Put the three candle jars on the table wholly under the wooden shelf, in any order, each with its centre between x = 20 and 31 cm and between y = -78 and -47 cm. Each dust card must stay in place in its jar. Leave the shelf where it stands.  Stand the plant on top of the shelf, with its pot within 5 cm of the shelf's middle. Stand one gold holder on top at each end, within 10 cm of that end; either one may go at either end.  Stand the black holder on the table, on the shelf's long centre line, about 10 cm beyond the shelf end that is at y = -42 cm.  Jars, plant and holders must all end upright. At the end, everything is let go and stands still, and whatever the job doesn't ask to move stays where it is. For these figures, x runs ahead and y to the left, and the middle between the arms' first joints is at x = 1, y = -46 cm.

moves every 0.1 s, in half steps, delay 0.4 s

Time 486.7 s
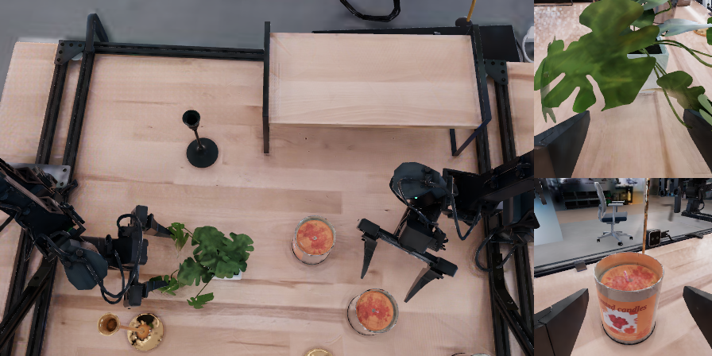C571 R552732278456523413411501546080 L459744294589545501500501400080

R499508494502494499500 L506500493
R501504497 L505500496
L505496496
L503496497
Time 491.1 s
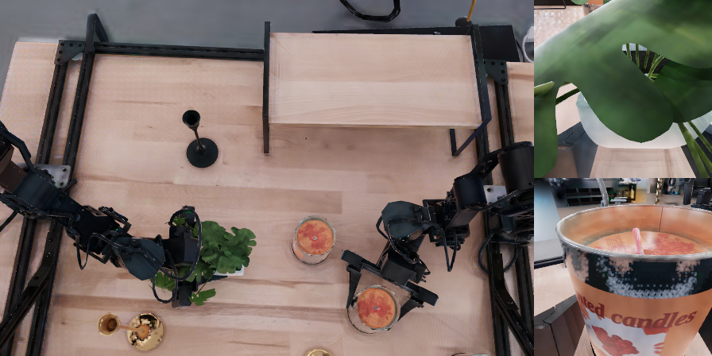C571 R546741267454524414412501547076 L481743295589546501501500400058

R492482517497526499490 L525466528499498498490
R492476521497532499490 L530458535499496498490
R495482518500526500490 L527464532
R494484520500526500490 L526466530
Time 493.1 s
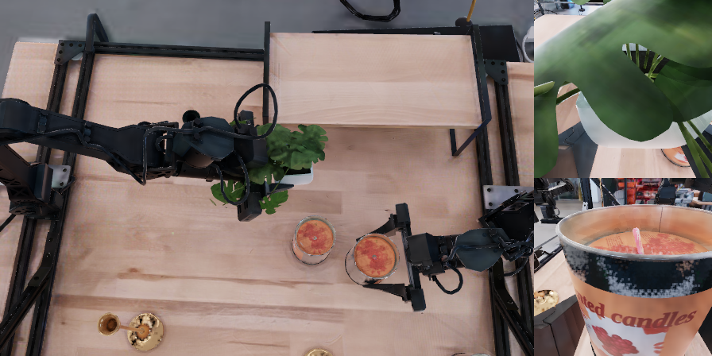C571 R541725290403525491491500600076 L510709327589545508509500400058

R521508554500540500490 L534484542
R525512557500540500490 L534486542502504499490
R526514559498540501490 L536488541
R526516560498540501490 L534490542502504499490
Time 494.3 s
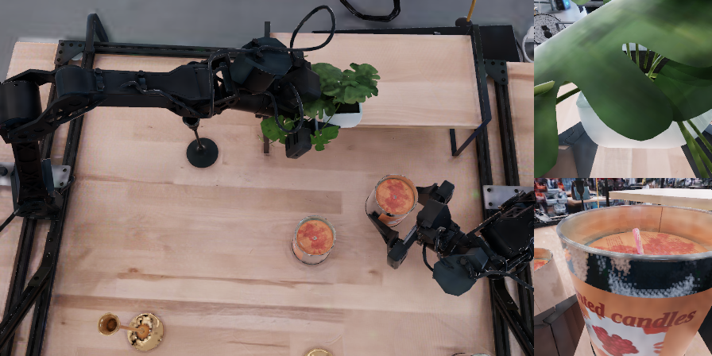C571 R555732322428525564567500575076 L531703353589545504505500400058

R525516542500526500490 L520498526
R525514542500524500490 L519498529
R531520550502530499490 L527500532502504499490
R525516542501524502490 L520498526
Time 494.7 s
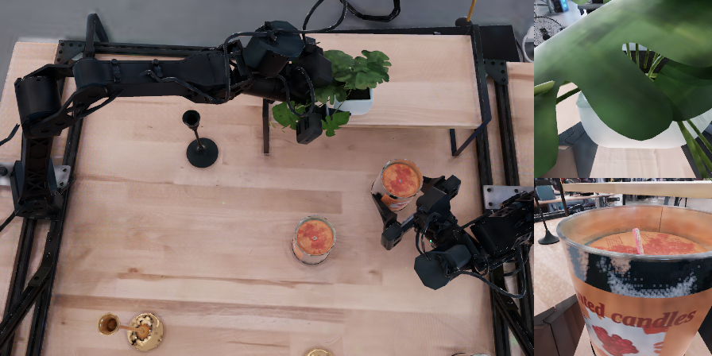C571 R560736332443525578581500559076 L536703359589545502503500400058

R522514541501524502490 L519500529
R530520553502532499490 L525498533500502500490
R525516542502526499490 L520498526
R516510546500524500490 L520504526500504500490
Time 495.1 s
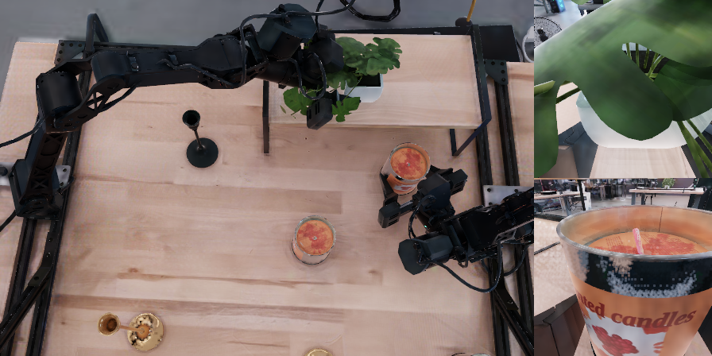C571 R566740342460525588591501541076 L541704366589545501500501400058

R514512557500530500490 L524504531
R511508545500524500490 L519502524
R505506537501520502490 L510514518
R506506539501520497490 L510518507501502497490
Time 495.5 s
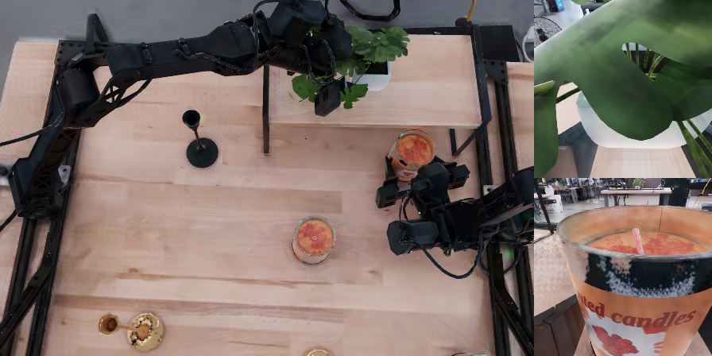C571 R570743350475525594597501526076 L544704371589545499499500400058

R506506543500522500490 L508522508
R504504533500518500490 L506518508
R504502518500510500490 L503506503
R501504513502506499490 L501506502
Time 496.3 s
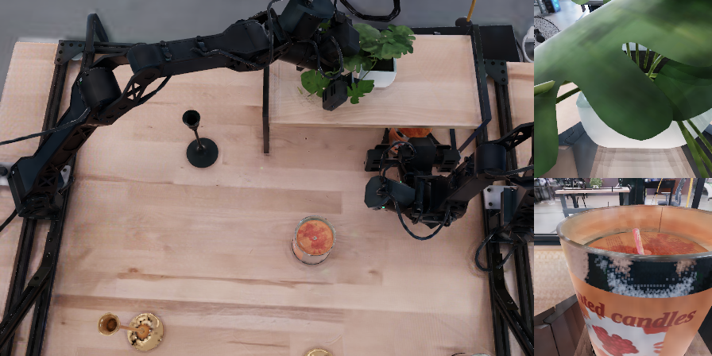C571 R573746364500525597600501500076 L548711376589545498497500400058

R502504510502504499490 L501506502
R502504510 L501504502
R502504510500504500490 L500506500
R503504507 L499508498
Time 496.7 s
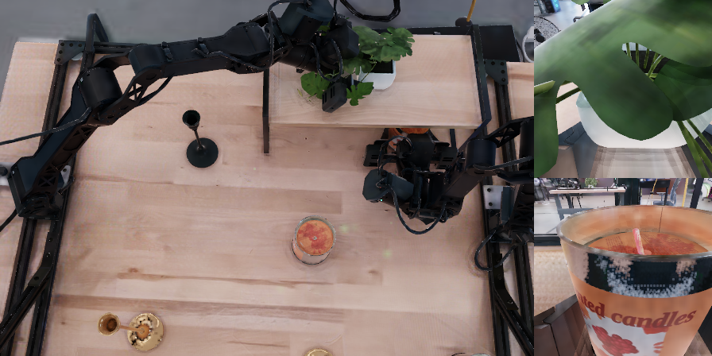C571 R573747367503525597600501497076 L548713376590545498497500400058

R502502504 L500506500
L500504500
hold
L500506500
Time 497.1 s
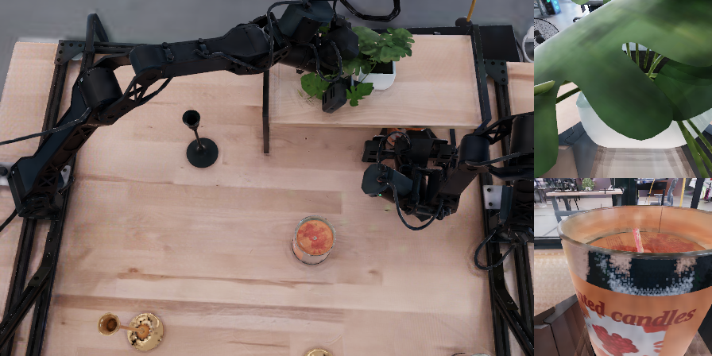C571 R573747368505524597600501494076 L549713376590544498497501400058

hold
hold
hold
hold
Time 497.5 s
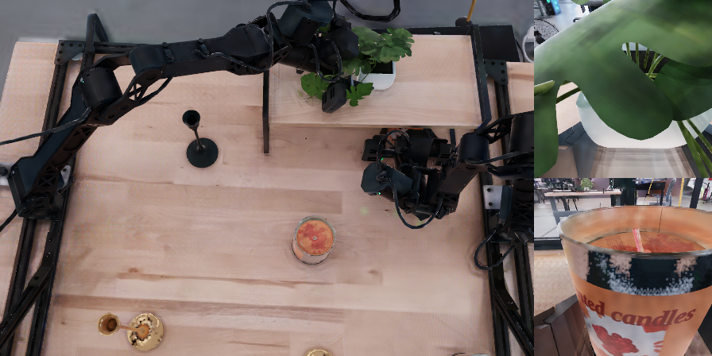C571 R573747369506524597600501494076 L549713376590543498497501400058

R502502499500500500514 L500504500499500503523
R502502499500502500505 L500502500499500503523
L500500500500500500517
L500492500
L500494500
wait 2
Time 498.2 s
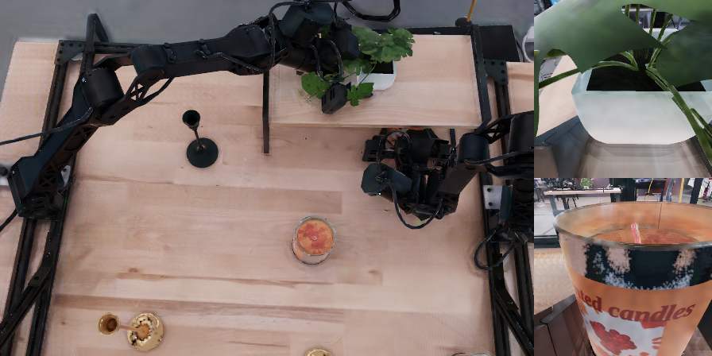C571 R573748369506525597600501494079 L549714376589545497497500400078

R499498492 L492500501
R498496486 L486498502
R500496474 L469496503
R498494466 L454494500
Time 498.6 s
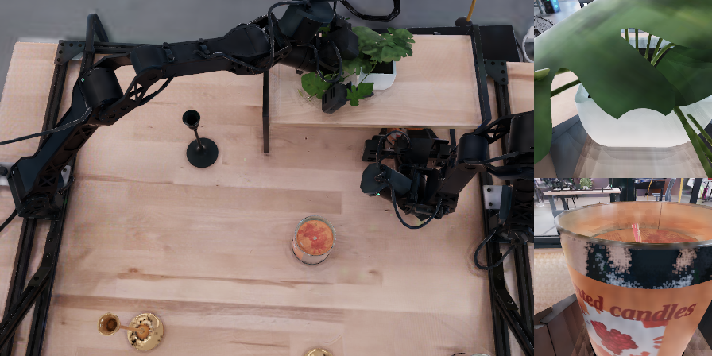C571 R573748369506525597600500493079 L549713376590544497497500400079

R496490451500498500500 L438492499501500502500
R497488443 L430492500
R497490458500500500500 L450494500
R494490461499494498500 L452486490500500504490
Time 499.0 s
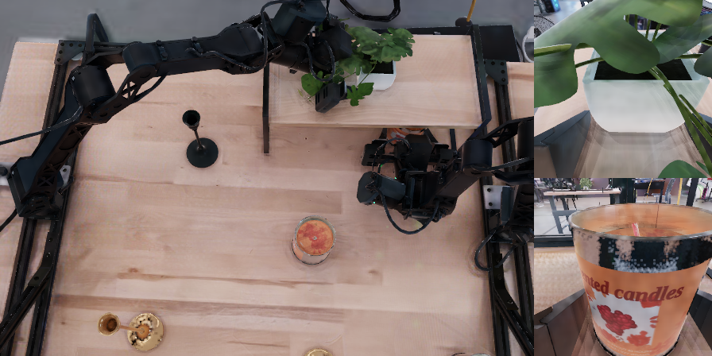C571 R573747365506524597600501493079 L544713376590544498497500400079

R483492455497488497500 L444478481500500509490
R483492457497488499500 L445476480500498509494
R483492457498486501500 L445476480500498511488
R478490455498480501500 L441476476500498511489
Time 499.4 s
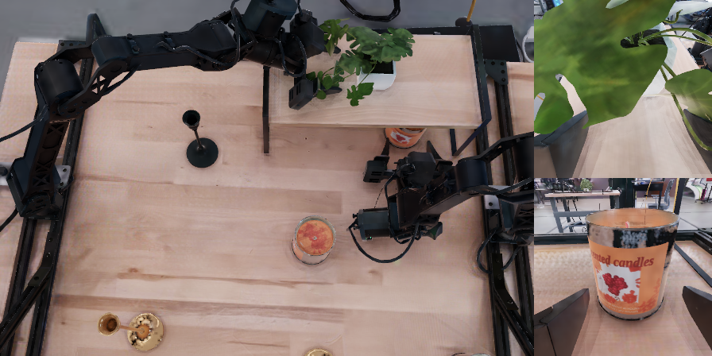C571 R572745355505524597600500495079 L532710376589546498497500400076

R479492457497482499500 L447478478500498511493
R478492455497482499500 L447482478500498509493
R475490448497478499500 L438482477500498509493
R480492459498482501500 L453488481
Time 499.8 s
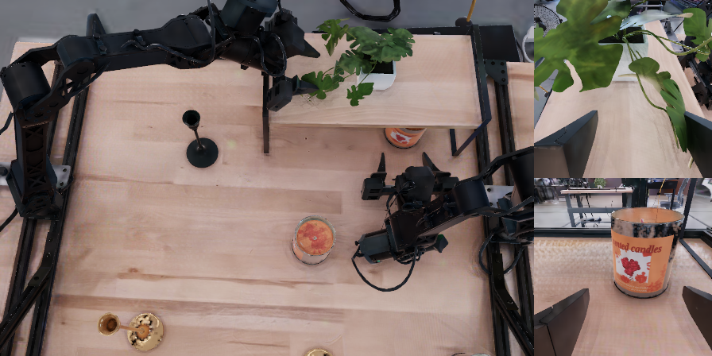C571 R569743347496525597600500504079 L522705372586551499498500400063

R481492460500482500500 L451494482
R476492450500480500500 L442496477499500503500
R480494459500484500500 L453498483
R481492460501482502500 L453500481
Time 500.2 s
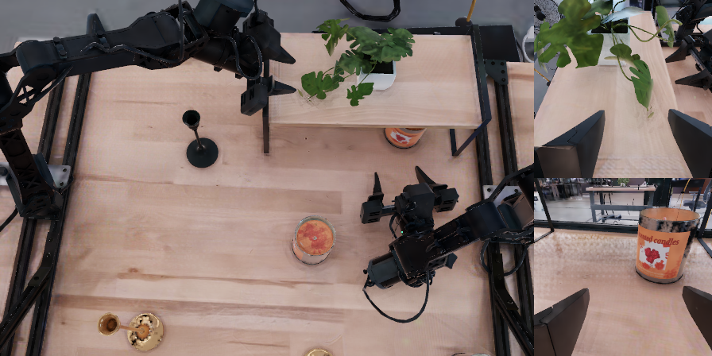C571 R564741338483527595598500518079 L511701368583556499499500400054

R477490451500478500500 L440504478
R480492459500482500500 L453502481
R480492459501482502500 L453502483501498497500
R475490452503478501500 L440504478501496497500
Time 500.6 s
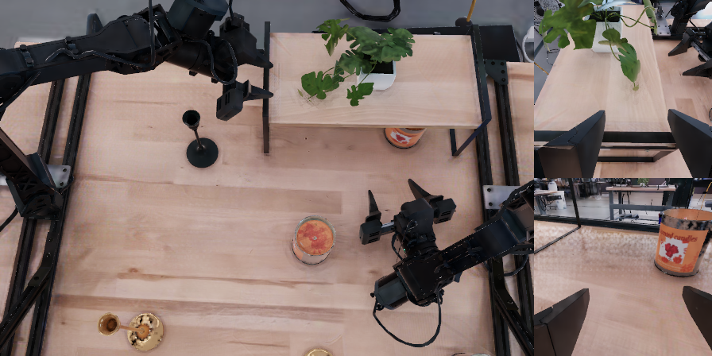C571 R560740329471527592595500531079 L500700364582558500500500400053

R478490459503482501500 L453504481
R479490461503480501500 L452502484499496498500
R473488453501476502500 L441506480499494498500
R478492459500480500500 L452504484
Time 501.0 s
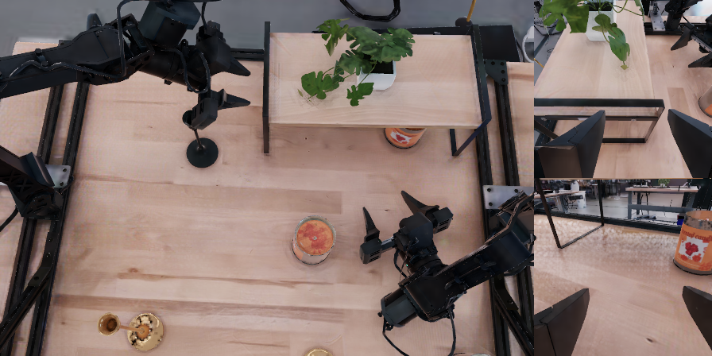C571 R556739321459526587590500543079 L490700360582557500500500400053

R474490461503482501500 L453508481499494498500
R467488454502478504500 L441510480499490498500
R472490462502482504500 L452510486500490500500
R469490468502484504500 L452510486500488500500
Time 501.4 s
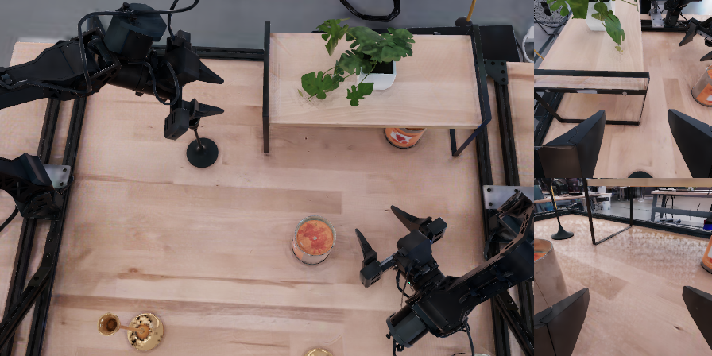C571 R550737311445525579582499557079 L478701357583556503504500400053

R460486463504482505500 L442518482498484501500
R466488467504484505500 L454516485497486499500
R466490482504490505500 L467526488498484501500
R464492492505492507500 L471532489498482501500
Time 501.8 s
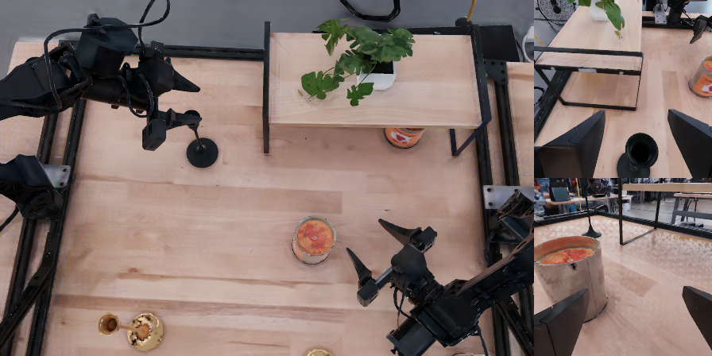C571 R545735305436523573575500566079 L469702354583555508509501400053

R461490491505492507500 L474534490499482503500
R473492494504494505500 L482524493500488500500
R480494498504496505500 L489522494500492500500
R481498502 L493520494500492500500
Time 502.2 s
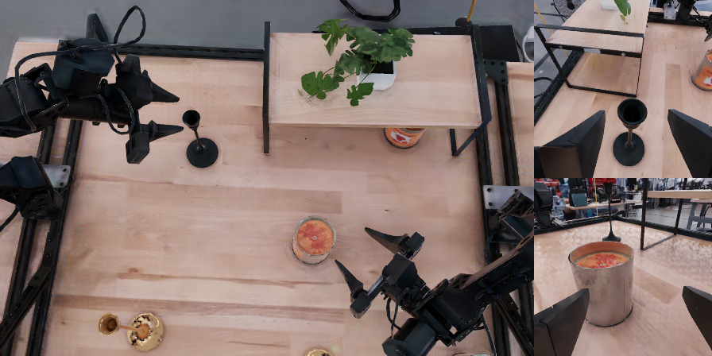C571 R538734299428519567568501573079 L461706350581556516520500402053

R484496503503498503500 L496518495498492501500
R486498502 L497516497498492501500
R489498500502498504500 L497510499
R492498501 L497512497500496500500
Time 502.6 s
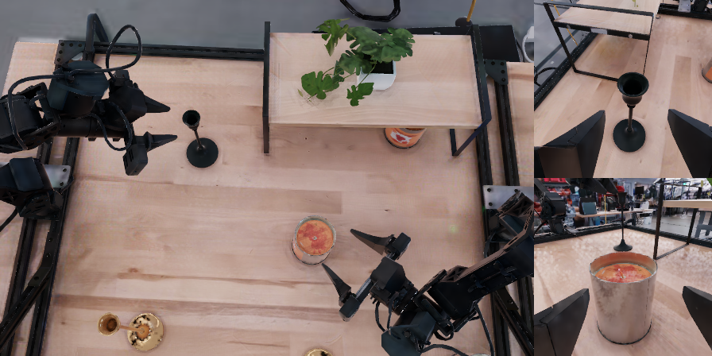C571 R532732298425514564565501576079 L457711349579556523528500404053

R492498501 L497510497
R492500501503498501500 L498508496500496500500
R491498500 L497508499
R496498500 L499506498
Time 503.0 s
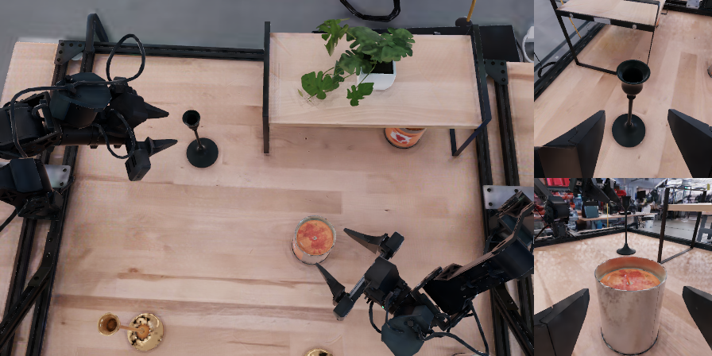C571 R529732298424512564564501577079 L456714348578557526532500405053

hold
hold
hold
hold
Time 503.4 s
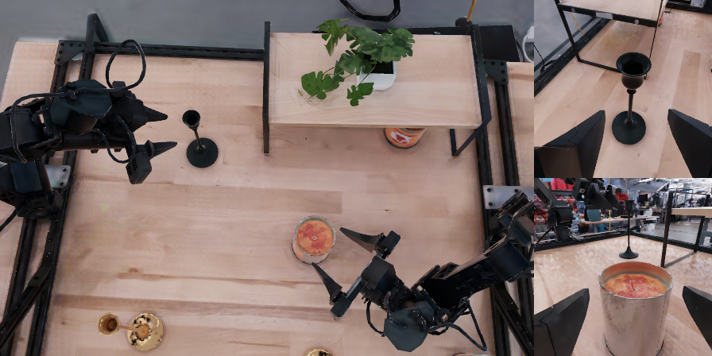C571 R527731299423510563563500577079 L456716348577557528535500406053

R489516509 L512502503
R479532518 L524504509
R475540522 L534502513500500500494
R473542523 L537502514500498500494
R478536519 L540502515502500499491
R482528514 L540504515502500499494
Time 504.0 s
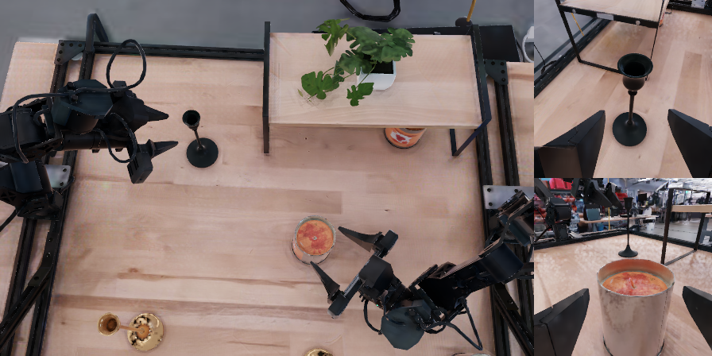C571 R526733300423511563563501577079 L457716348577557529535500406053

R485522511 L534504513500500500492
R483522512 L531500511500500500495
R490512507 L518500505500500500460
R498504501 L505500502500500500461
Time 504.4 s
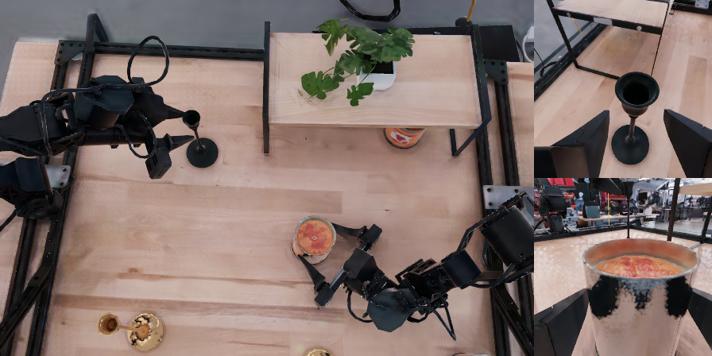C571 R521741304423511563563500577079 L464717351577557529535500406045

L500500500500500500475
L500498500500500500476
L501500502500500500476
L501500502500500500476
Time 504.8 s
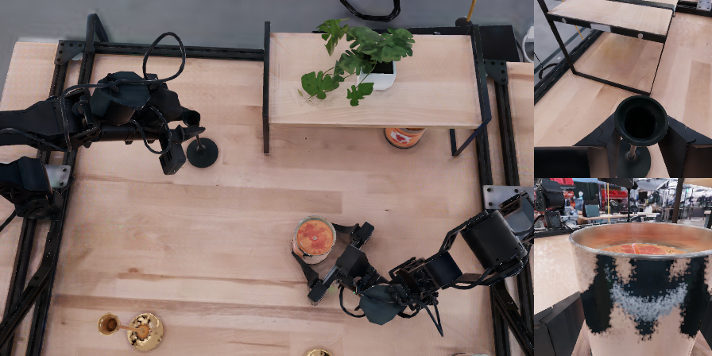C571 R519744306423511563563501577079 L469718353577557529535500406025

R501500502501500502484
R500502500501500502484
R500500500500500500489
R500500500500500500489
R500502500500500500489
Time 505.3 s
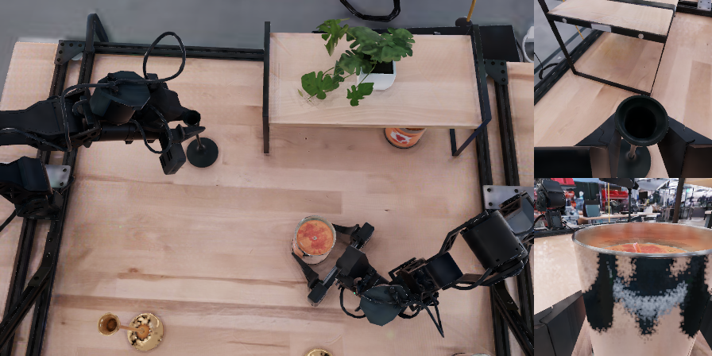C571 R519744306423511563563501577077 L469718353577557529535500406025

R500494500 L500486500
R500486500 L499476498
R501480502 L499462498
R498474501 L499458498
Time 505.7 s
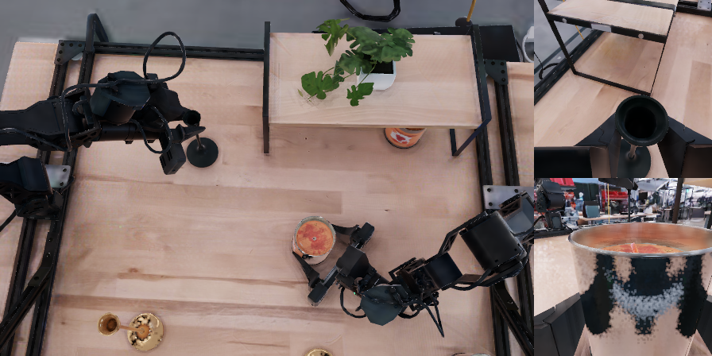C571 R519744306423510563563501577076 L469718353577557529535500406025

R498482501 L500470500
R500492500 L500490500
hold
hold
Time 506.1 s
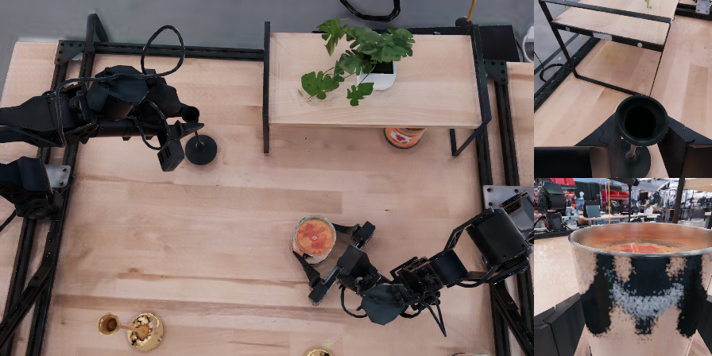C571 R519742306423511563563500578076 L469713353577558529535500406025

hold
hold
R498498516499506503490 L503498507
R499500533501510502490 L506500513
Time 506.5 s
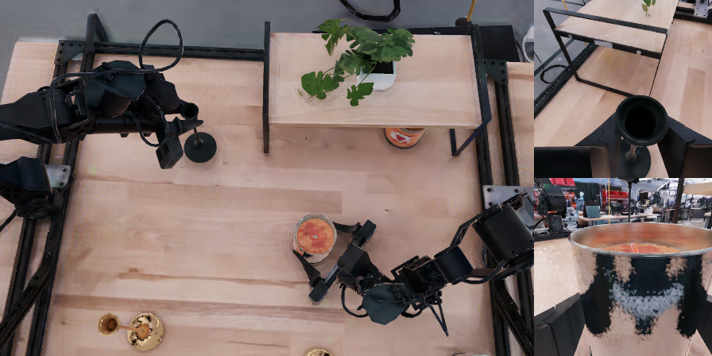C571 R519741306423511563563500578076 L469710353577558528535500406025

R500502559500518500490 L507500521
R501502572500520500490 L509498525
R500500550500514500490 L505498517
R500500550500514500490 L507498521501502497490
R500500561500518500490 L509500531502504499490
R501500552500514500490 L508498527
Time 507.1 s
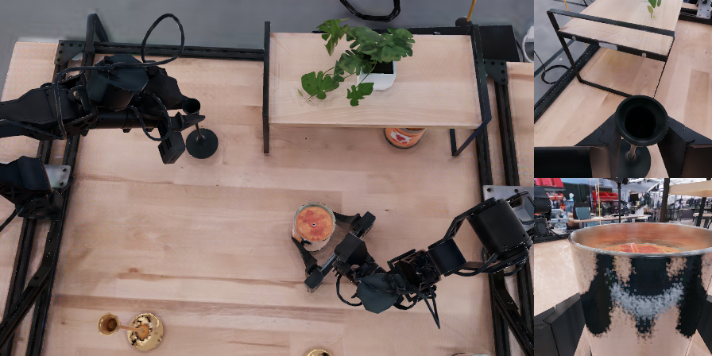C571 R519741314428510569569500572076 L470710356577558529535500406025

R500500550500514500490 L509498525
R499500564500516500490 L511498530
R499498553500514500490 L507500525500502500490
R498500551500512500490 L509498525
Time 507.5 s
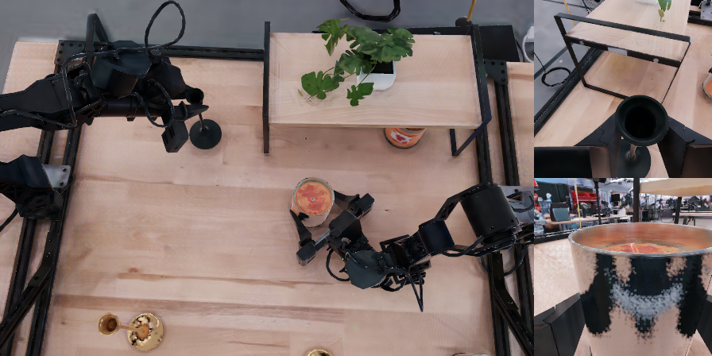C571 R519740325437510577577501563076 L471710361577557528534501406025

R498500560500514500490 L512498532
R501500552500512500490 L509498525500502500490
R500498550500510500490 L507498525
R499500562500512500490 L509500531502504499490
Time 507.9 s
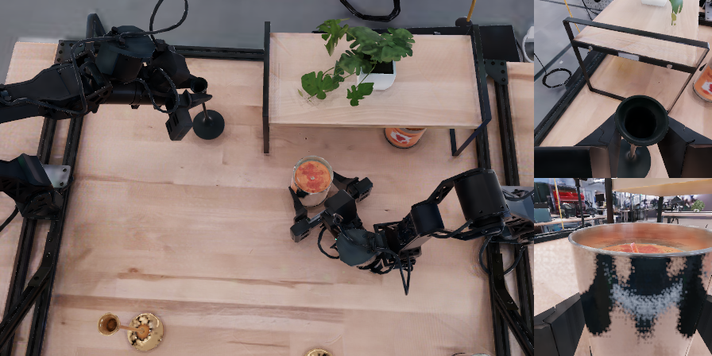C571 R519740336444510582583501556076 L473710366577557527533500406025

R499498553500512500490 L508500527
R500502550502510499490 L508504523
R500504559500510500490 L509510525
R501504552500508500490 L507510521
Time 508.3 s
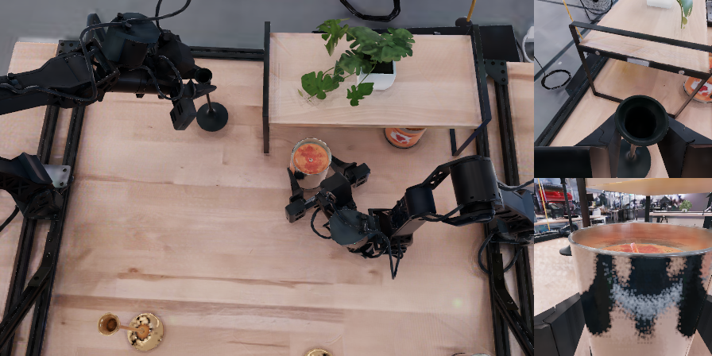C571 R519740346451510587587501549076 L475710371578557526532500405025

R500506544500506500490 L503514512
R501508541502506499490 L504518505
R501506543500508500490 L502518504
R502504534500506500490 L501516502
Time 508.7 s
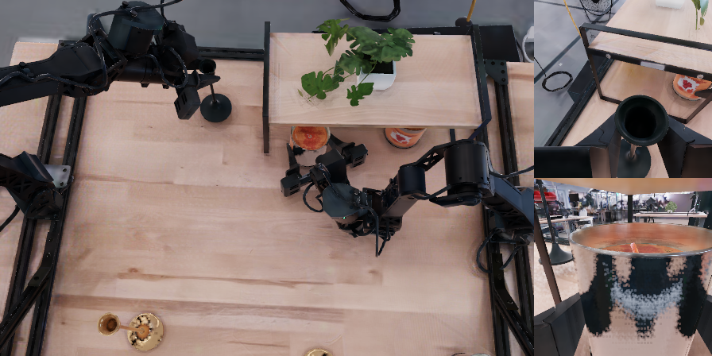C571 R520741358459510590591500542076 L476712376578557526531500405025

R500502520 L500510500
R499506513 L501508502
R497508514500502500490 L501508502
R498506516 L500508500
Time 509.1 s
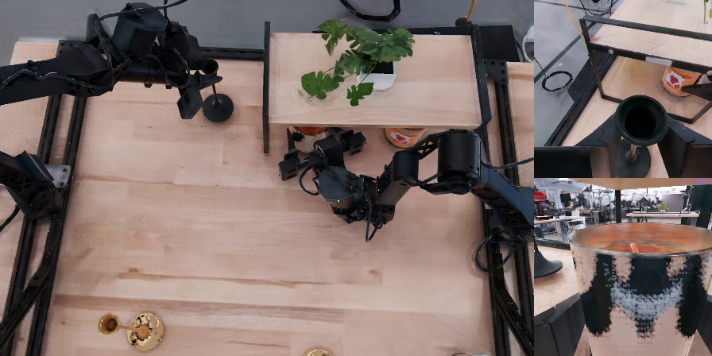C571 R520742366463510592593500538076 L477715378578557526531501405025

R499504513 L500506500
R500506511 L500506500
R498506510500502500490 L500504500
R498502510 L500502500
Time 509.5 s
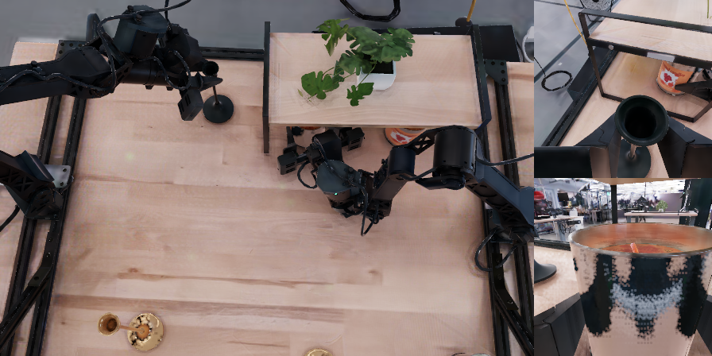C571 R520743369464510593593501536076 L477717378578557526531501405025

R500504509 L500504500
R499504507 L500504500
R500502504
hold
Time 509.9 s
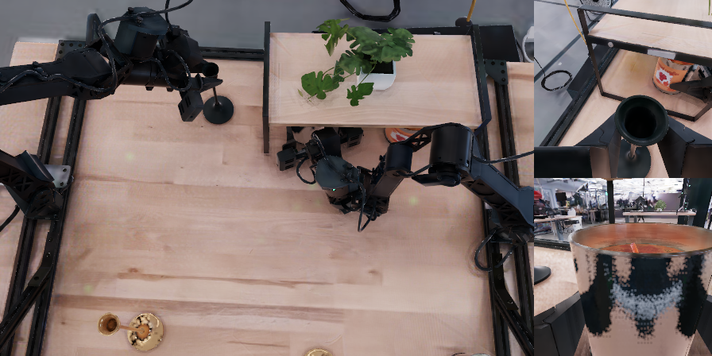C571 R519744371465510593594501535076 L477717378578557526531501405025

hold
hold
hold
hold
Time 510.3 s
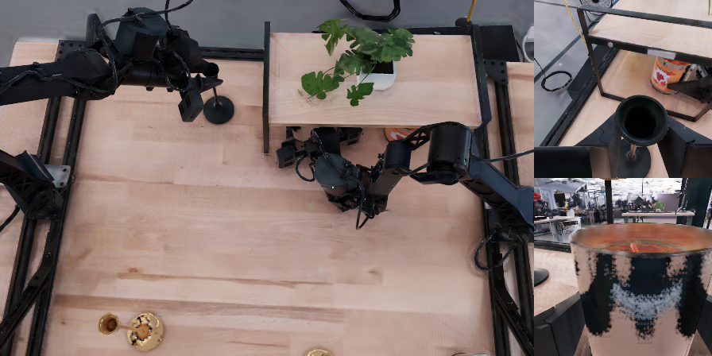C571 R519744372465510593594501535076 L477717378578556526531501405025

R500502500500502500514 L500502500498502501516
R500500500500502500505 L500502500498502501516
L500502500500500500514
hold
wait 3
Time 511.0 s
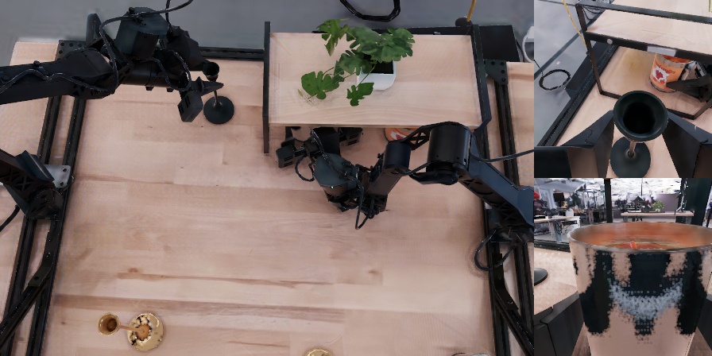C571 R520745372466510593594500535079 L477718378578557525530500405038

R500498491 L492498497500500500511
R504496483 L485496496501500502511
R513494466 L469494489501500502507
R519492453 L457492486
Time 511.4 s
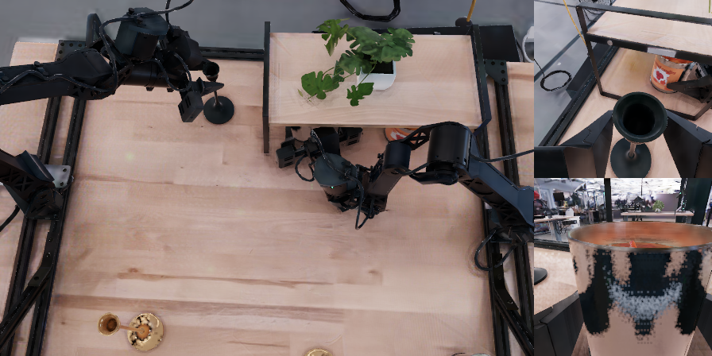C571 R520745372466510593594500535079 L477718378578557525530501405039

R522490440498498501500 L449494472500504500500
R521488434497494499500 L448492462499508498500
R515492450 L465496470500506500500
R509488450497486499487 L476498456500510500500
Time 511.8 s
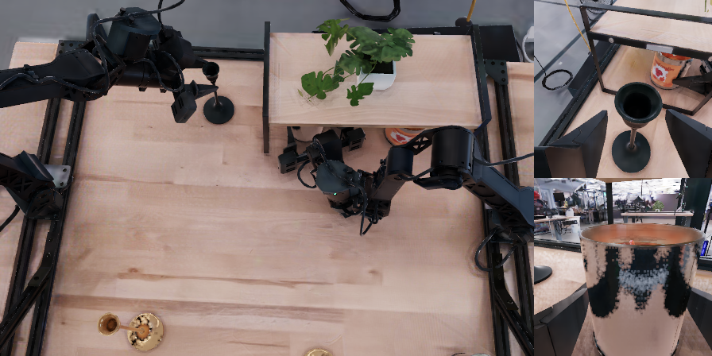C571 R521744368466510593594500535079 L472717377578557526531501405049

R507484440497476497487 L482500438501516497500
R505486447497478497492 L486502449499514498500
R505488447497478497489 L486504449499514498500
R507486440495474498490 L484502437501516497500
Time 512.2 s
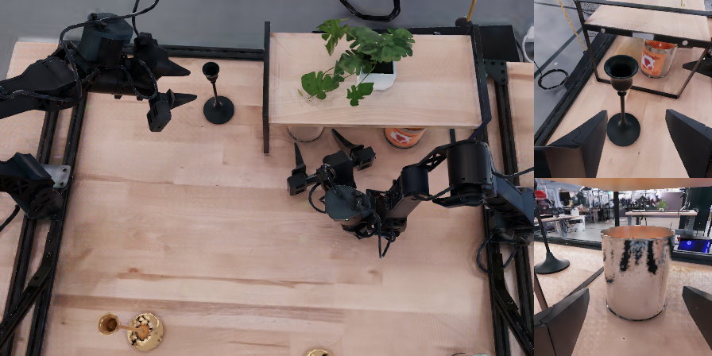C571 R524741356462511592592500538077 L464715370580556522527500404049

R504488448497478497493 L486502449501514497500
R505488447497478497493 L486502449499514498500
R506484439497476497494 L484500439499516498500
R504488448497478497500 L486502447500514500500
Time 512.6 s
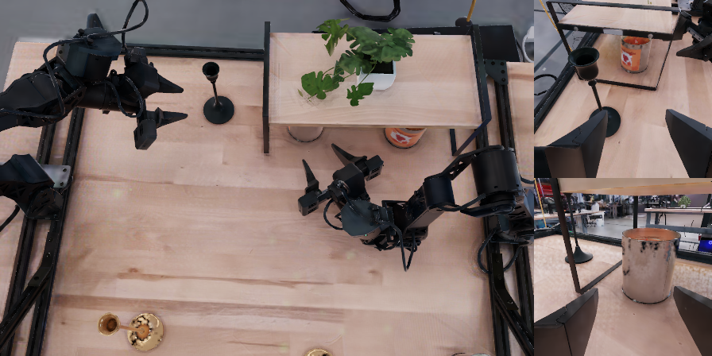C571 R526738345448514584585500552061 L461715359582555514517500401049

R504486448497478497500 L486502449501512497500
R508482438496474495500 L484500439501516497500
R505488447497478497500 L486502449499514498500
R506488449498478496500 L485500452499514498500
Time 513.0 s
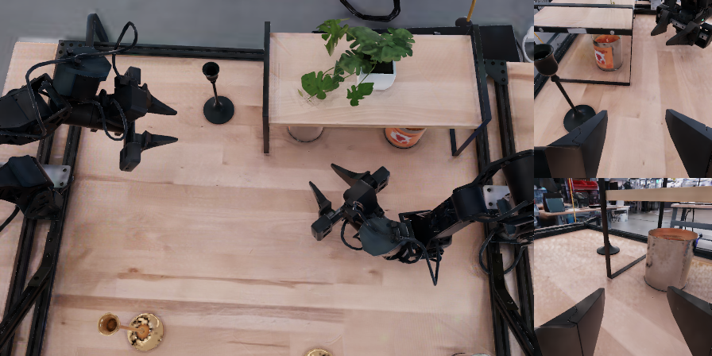C571 R526735334435518574575500566052 L458714348584554505506500400049

R506484439498474495500 L482502440499516498500
R505488446498478495500 L486502449499512498500
R505486447498478496500 L485502450499512498500
R507482440497476497500 L483500442499516498500
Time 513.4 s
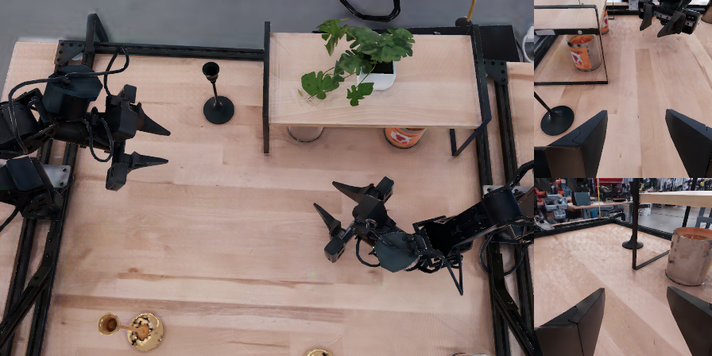C571 R527733323425521563564501577052 L455714338585552498497501400049

R505488447498478496500 L486500449499514498500
R505488447498478495500 L486500449499512498500
R506482439498474495500 L483502442499514498500
R505486446498478496500 L485502452499512498500
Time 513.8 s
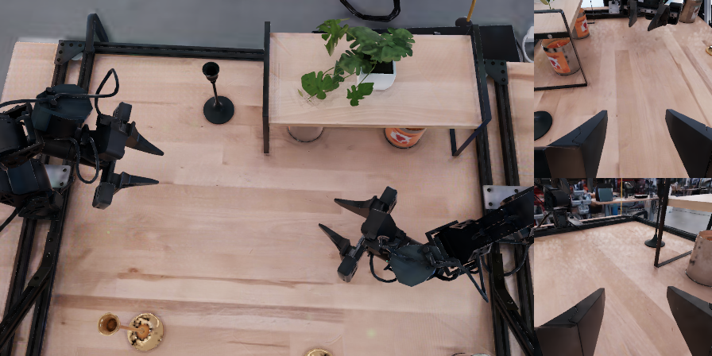C571 R528729312417524550551500586052 L452714327585551489487501401049

R504484448498478496500 L485502452499512498500
R506480439498476496500 L484500439499516498500
R505486447498478496500 L486500449499514498500
R505486447500478496500 L485500452497512499500
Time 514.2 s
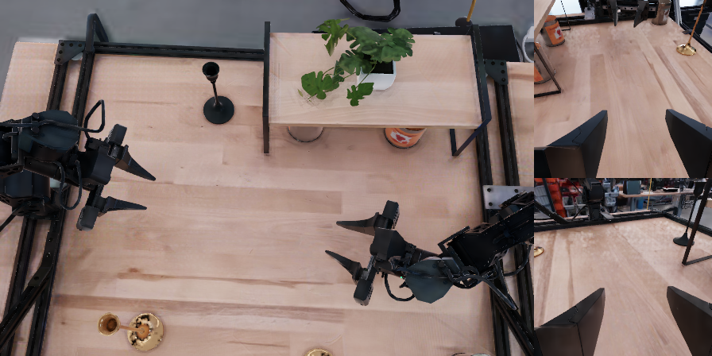C571 R529727300410528534536500593052 L449713316585549480477501403049

R506480439499474494500 L482500440497514497500
R505484447500478496500 L486498449499512498500
R504486448500478496500 L487498451499512498500
R506482439500474496500 L483496442498516496500
